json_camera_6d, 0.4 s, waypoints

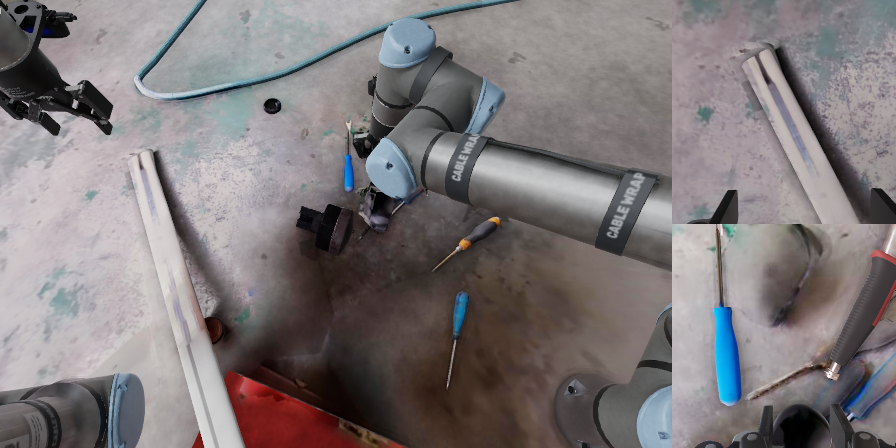R 102 -136 787, 0 40 92, 100 4 -2, 42. L -438 -161 617, -1 39 92, 100 0 1, 88. Camera 768, 1 -39 -92
{"right": {"position": [0.102, -0.136, 0.787], "rotation": [0.039, -0.917, 0.397, 0.999, 0.036, -0.015], "gripper": 0.042}, "left": {"position": [-0.438, -0.161, 0.617], "rotation": [-0.006, -0.922, 0.387, 1.000, -0.003, 0.010], "gripper": 0.088}}

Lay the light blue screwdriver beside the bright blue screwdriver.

{"right": {"position": [0.246, -0.027, 0.731], "rotation": [0.185, -0.901, 0.392, 0.983, 0.172, -0.068], "gripper": 0.060}, "left": {"position": [-0.438, -0.161, 0.617], "rotation": [-0.007, -0.922, 0.387, 1.000, -0.004, 0.010], "gripper": 0.087}}
